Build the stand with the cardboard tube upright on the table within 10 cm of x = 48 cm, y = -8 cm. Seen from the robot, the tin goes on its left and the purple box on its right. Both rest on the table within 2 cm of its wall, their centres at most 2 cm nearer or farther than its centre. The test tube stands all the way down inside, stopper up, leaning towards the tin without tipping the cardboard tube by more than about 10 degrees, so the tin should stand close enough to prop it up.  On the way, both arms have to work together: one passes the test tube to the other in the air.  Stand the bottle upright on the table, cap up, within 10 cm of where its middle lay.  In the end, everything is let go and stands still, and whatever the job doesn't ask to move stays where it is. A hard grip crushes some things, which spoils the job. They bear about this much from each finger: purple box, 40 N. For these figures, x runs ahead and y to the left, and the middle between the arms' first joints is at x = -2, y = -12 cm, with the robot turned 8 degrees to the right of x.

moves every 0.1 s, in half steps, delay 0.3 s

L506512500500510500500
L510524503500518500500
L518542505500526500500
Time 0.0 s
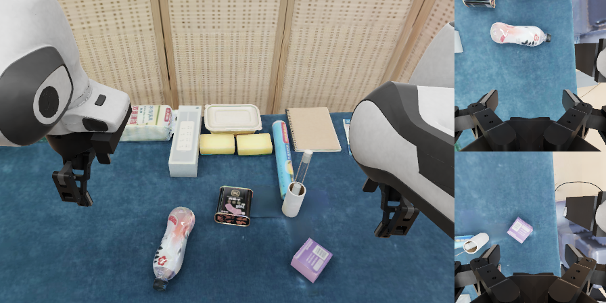C548 R568624328498600497493497400085e561536212 L446619339499600500489500401085e436536221

L518550507500534500500
L520552507500536500500
L520550507500536500500
L520548507500538500500
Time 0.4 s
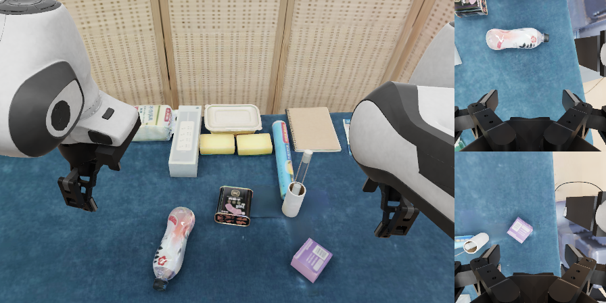C548 R568624328498600497493497400085e561536212 L449625340499600500473500404085e435535223

L520548507500538498500
L518546507500536498500
L518546507500536500500
L520546507500538500500
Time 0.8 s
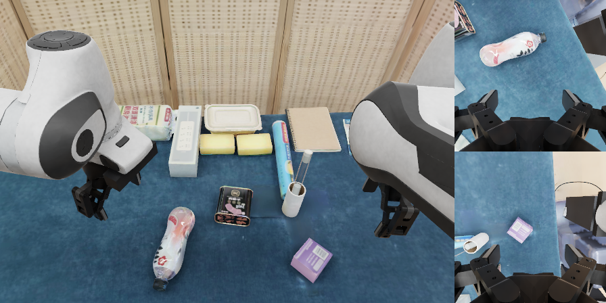C548 R568624328498600497493497400085e561536212 L453635341499600500447500415085e432533229

L520548507500538500500
L518548507500536500500
L518546507500536500500
L520546507500536498500
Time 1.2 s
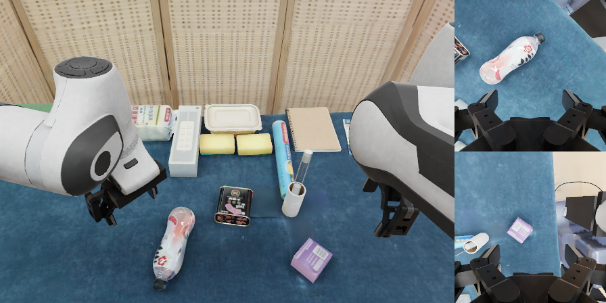C548 R568624328498600497493497400085e561536212 L457645342499600500425500434085e431531237

L518546507500538498500
L520548505500538500500
L520548507500536500500
L520548507500536500500
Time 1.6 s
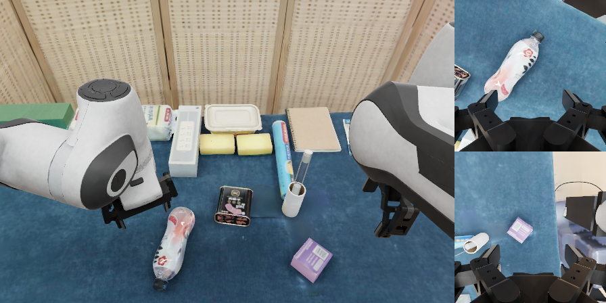C548 R568624328498600497493497400085e561536212 L462654343500600500409500458085e432529247

L518548507500536500500
L520548507500536500500
L522548509500536500500
L518544509500532500500
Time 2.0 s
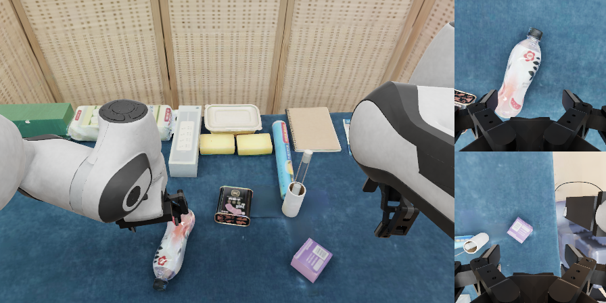C548 R568624328498600497493497400085e561536212 L466664343500600500401500486085e436528258

L518538507500526498500
L512526505500518498500
L508520502498512500500
L504510502500506500500
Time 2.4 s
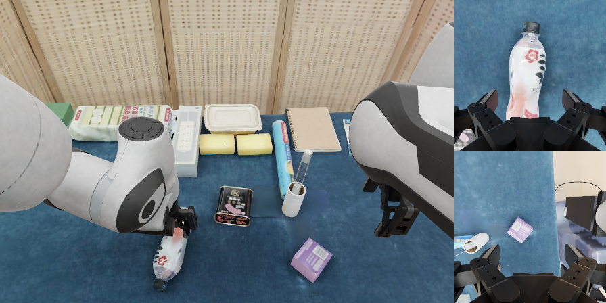C548 R568624328498600497493497400085e561536212 L470674344499600500401499512085e441529269

L502504504
hold
hold
hold
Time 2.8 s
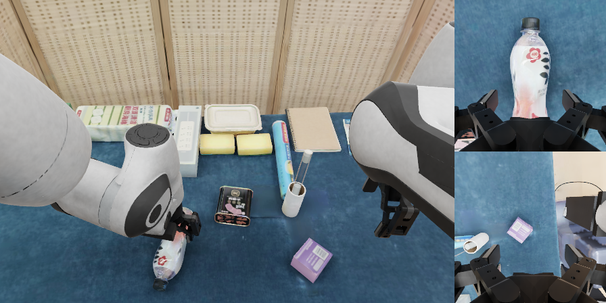C548 R568624328498600497493497400085e561536212 L471677345500600500402500519085e444529273

hold
L500524498
L500544500
L502538500
L504528502
L504520502
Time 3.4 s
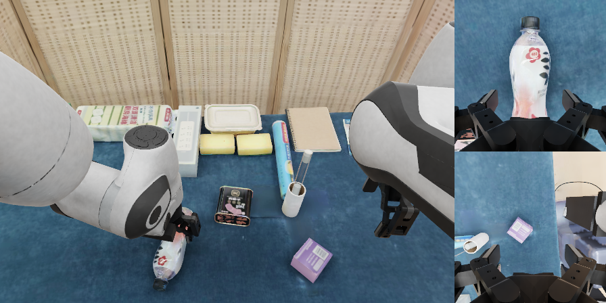C548 R568624328498600497493497400085e561536212 L471680345500600500402500519085e445530275

L500532500
L502530502
L504518504
L502512504
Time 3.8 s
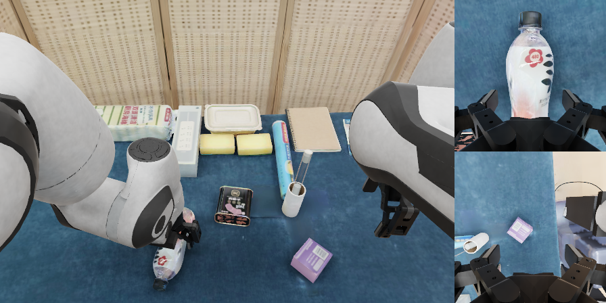C548 R568624328498600497493497400085e561536212 L471686345500600500402500519085e449532282

L500514502
L500516502
L502516502
L502512502
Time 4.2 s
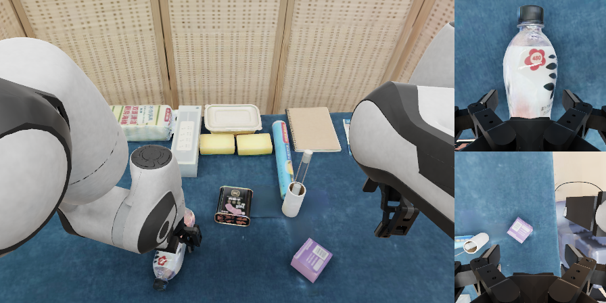C548 R568624328498600497493497400085e561536212 L471690345500600500402500519085e452534286

L502506502500500500460
L502502502500500500460
L502500500500500500460
L502502500498500500460
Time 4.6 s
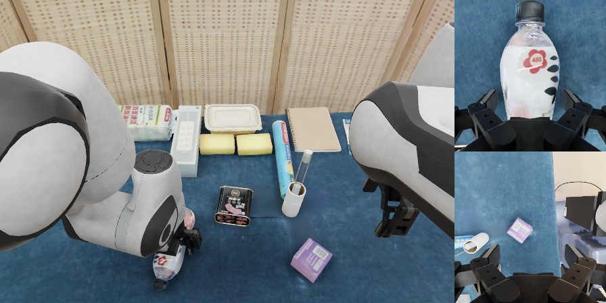C548 R568624328498600497493497400085e561536212 L471693345500600500402500519083e453535289

L500502500498500500460
L500504500500500500460
L502504500500500500460
L502504500500500500460
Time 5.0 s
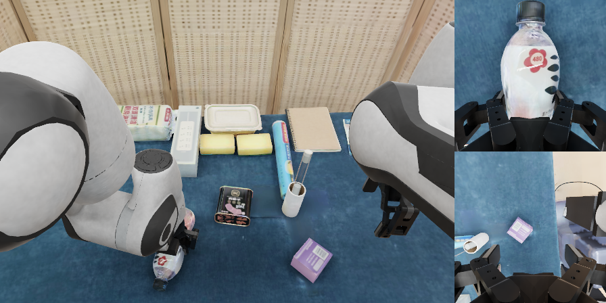C548 R568624328498600497493497400085e561536212 L471693345500600500402500519055e453535289

L502504500
L500504500
L500504500
L502504500
L502504500
L502504500
L500504500
L502478500494496498490
L502452500488494495490
L502426500484490493490
L502418502482488491490
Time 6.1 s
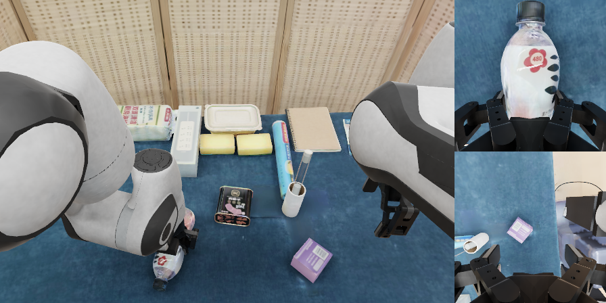C548 R568624328498600497493497400085e561536212 L471692345500600499402500519055e452535287

L502434496482490491490
L502446496477488489490
L502454494473484488490
R495506524498498502462 L502462492469482486490
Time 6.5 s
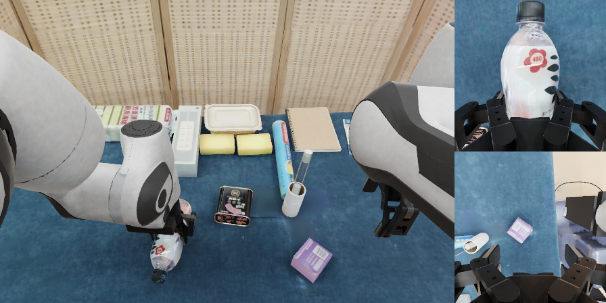C548 R568624328498600497493497400085e561536213 L471679344506599488401507511055e446531278

R489512547496498502462 L502468494471482486490
R484518569494496504464 L502482492473484486490
R484518571494496504474 L502488498479486489490
R484514567494496504483 L502488498480488491490
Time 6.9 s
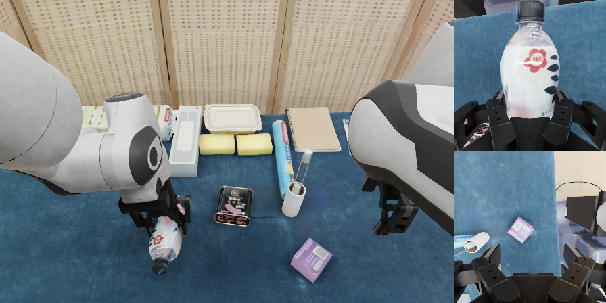C548 R567624330498600496494496400078e561534216 L472671342517594470401516496055e443530276

R492508540496498502492 L502490498488494495490
R490510543496498502500 L502490498488494493490
R487512551498496502500 L502492494482490493490
R482518573496496504500 L500490494478488491490
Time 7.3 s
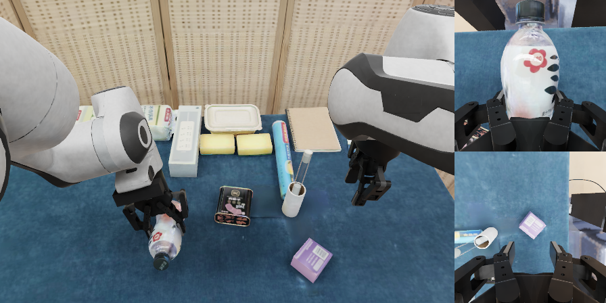C548 R564628344496600492497492400047e563529234 L472669340527587458404522483055e443531281

R489516549 L500492504488492493490
R491510546496498502500 L504492498488492493490
R487508551496496502500 L502492492482490493490
R482516571492496504500 L498492494478488491490
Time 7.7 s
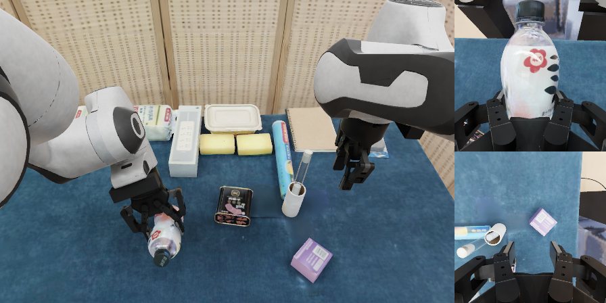C548 R561631355495599489499489401047e563528248 L472668339534580451406524474055e444533286

R489516549494498504500 L498494502486492493490
R492510544496496504500 L504492498486492493490
R487508549496496504500 L506490494482490491490
R482520571494496504500 L500492494479488489490
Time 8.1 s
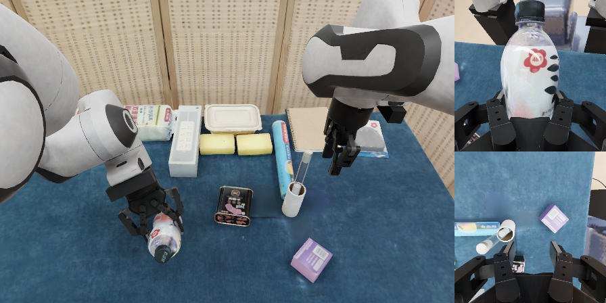C548 R559634366494599486501486401047e563529262 L472667338542572445410525465055e444535290

R489518547494498502500 L496496500488494493490
R492510534496498502500 L500492498486492493490
R490504531496498502500 L506490494480488493490
R488514543 L500492496478488491490
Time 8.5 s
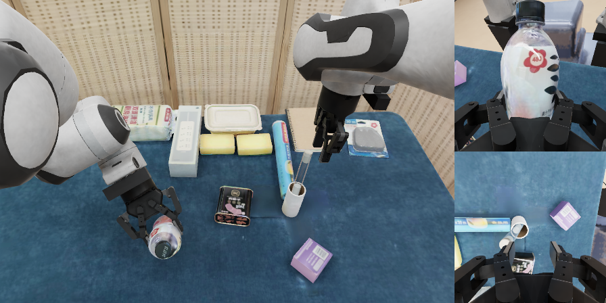C548 R556637377492598482505483402047e563532275 L472667337550563440414526455055e443537295

R492516530496498502500 L498498502488494495490
R495510518 L504490498484492491490
R495506514498498502500 L504488492479488489490
R495512514 L498496494478488491490
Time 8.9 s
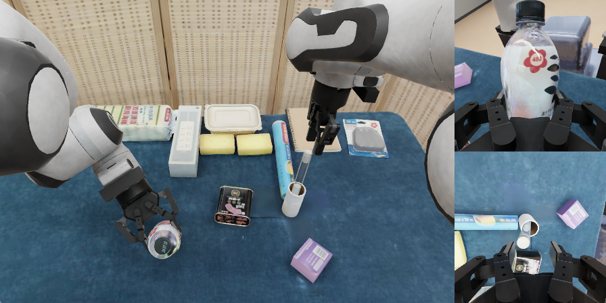C548 R555640384491598480506480402047e563536283 L472667336557553438419524446055e443540300

R497512510 L496498498478486491490
L506490496473484486490
L500494494467482484490
L496500494469482486490
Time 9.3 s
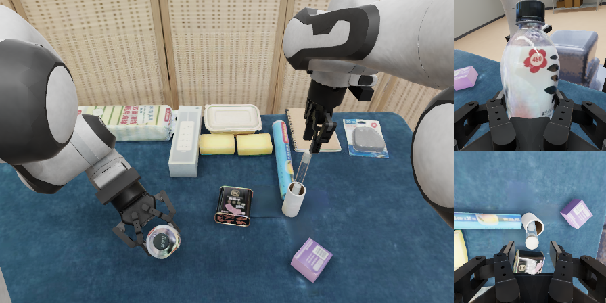C548 R554642386491597479507479402047e563538287 L472667334565541437425520437055e441544306

L500496496469482484490
L502494496469482486490
L502496498473484486490
L500498498479486489490
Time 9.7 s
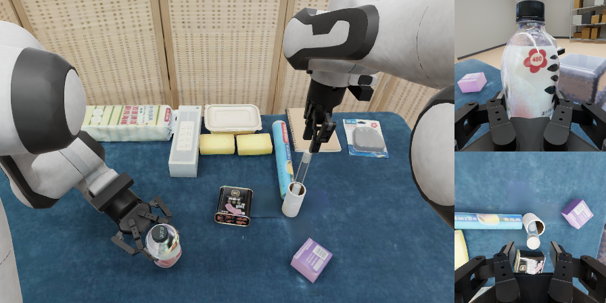C548 R554642387491597479507479402047e563538287 L472667333576523439435513425055e439550314

L502494498484492491490
L502494500488494493490
L502492502492498496490
L500492502
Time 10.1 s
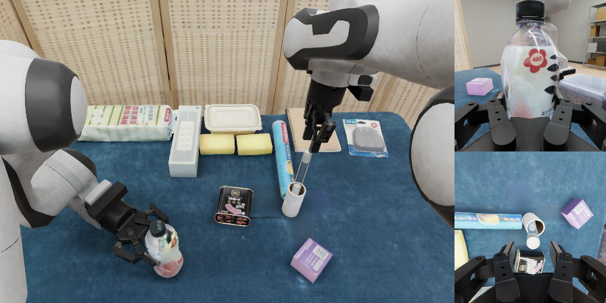C548 R554642387491597479507479402047e563538287 L472668331585504447447502415055e435557321

L500492502
L500492500
L500492500
L498492500
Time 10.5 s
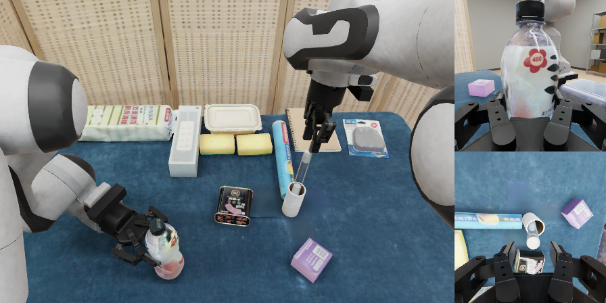C548 R554642387491597479507479402047e563538287 L473668332586501449449500414055e434559322

L498494500
hold
hold
hold
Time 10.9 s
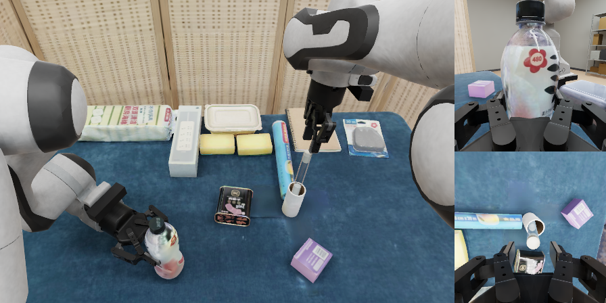C548 R554642387491597479507479402047e563538287 L472668332586500448448500414055e434559322

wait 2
R498518494500500500491 L500508500502500502490
R496534492500500500491 L500518500504500504490
R498530494502500500494 L500518500
R498524498 L502514498500500502490
R498518498 L502512498500500502490
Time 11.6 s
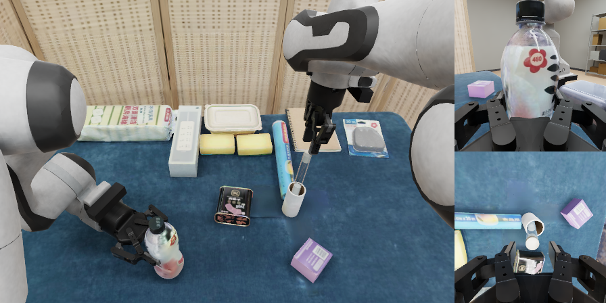C548 R554643386491597478507479403041e563538287 L472668332586501448448500414055e434559322

R496524496 L502512500
R496522498 L502510500502500502490
R498516500 L502510500
R498512498 L502506500
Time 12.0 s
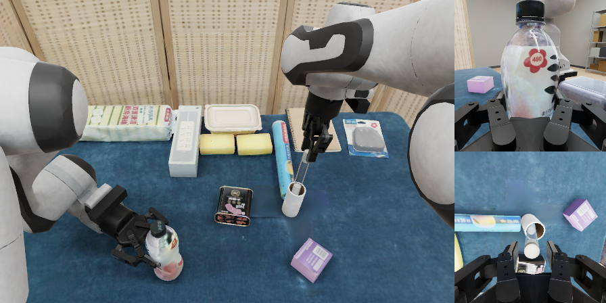C548 R553649385491597479507479402038e563538288 L472670332586502448448500414055e434560322

R498514498 L502504500
R498516500
R498514500
R498508502502500500461 L502502500502500500530
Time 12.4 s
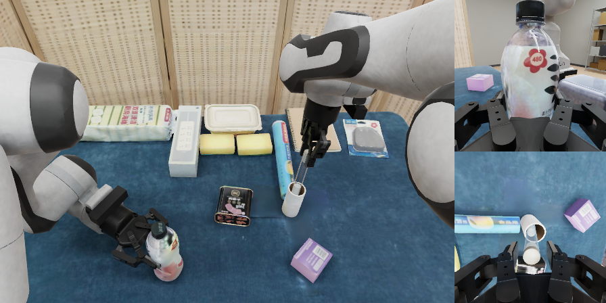C548 R553652384491597479507480402038e563539288 L472671332585504448448500415055e434560323

R498502502502500500461 L502502500502500500530
R500500502502500500464 L502502502500500502530
R500500500500500500473 L500504500500500502522
R500500500500500500479 L500504500500500502513
